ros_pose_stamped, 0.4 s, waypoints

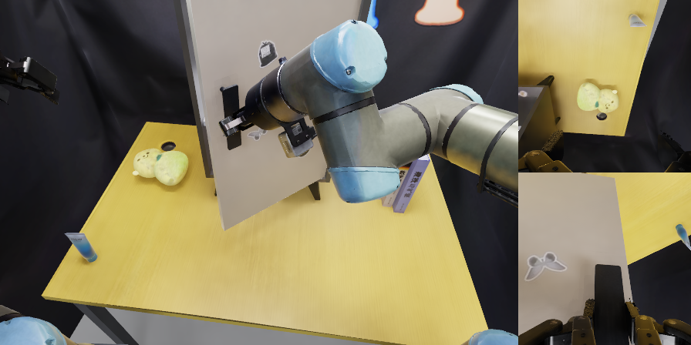R 368 56 514, 51 50 -70, -69 72 2, 32. L 370 416 568, 47 -1 -88, 2 100 0, 88. Camera -119 -4 896, 69 2 -73, 2 -100 -1
right_pose: {position: {x: 0.3677, y: 0.0557, z: 0.5137}, orientation: {x: -0.339, y: 0.857, z: 0.152, w: 0.357}}
right_gripper: {position: 0.0315}
left_pose: {position: {x: 0.3697, y: 0.4158, z: 0.5676}, orientation: {x: 0.009, y: 0.970, z: -0.002, w: 0.245}}
left_gripper: {position: 0.0876}

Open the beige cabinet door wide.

right_pose: {position: {x: 0.3486, y: 0.0372, z: 0.5125}, orientation: {x: -0.374, y: 0.840, z: 0.188, w: 0.346}}
right_gripper: {position: 0.0000}
